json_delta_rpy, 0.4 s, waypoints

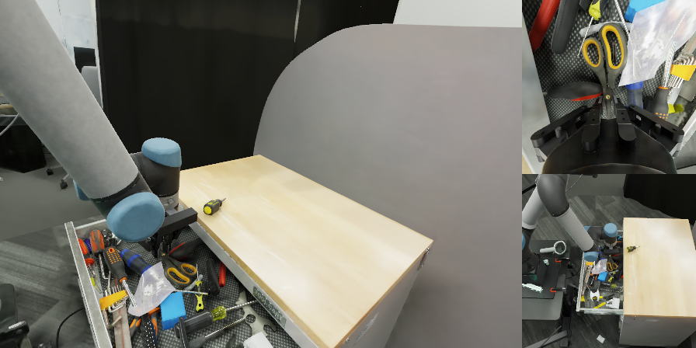R 491 173 -87, -3 13 -99, -99 -14 1, 18. Camera 318 -375 390, 61 68 -41, 77 -64 9

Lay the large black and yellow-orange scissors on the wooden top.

{"arm": {"position": {"x": 3.8, "y": 37.3, "z": 62.5}, "rotation": {"roll": 6.6, "pitch": 0.5, "yaw": 0.5}, "grip": 0.00}}
